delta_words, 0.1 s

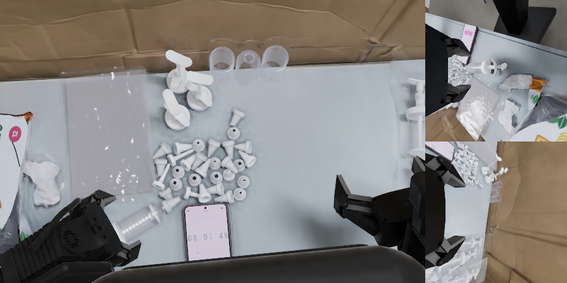R 231 762 109, -19 59 78, 97 1 23, 107. L -143 831 27, 27 94 21, -51 -5 86, 72. Camera 920, 0 98 19, 100 0 0

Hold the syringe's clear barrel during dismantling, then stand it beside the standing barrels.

L right 4 down 3 near 6 tipnear 2 ccw 1 tipright 1 open 1
